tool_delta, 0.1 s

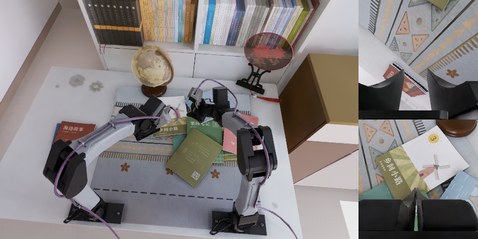R 61 874 535, -82 45 35, 41 3 91, 0. L -159 829 428, -9 90 43, 45 42 -79, 41. Camera 966, 2 87 50, 100 -2 0

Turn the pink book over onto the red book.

R494514471492501502500 L527507505504502511501
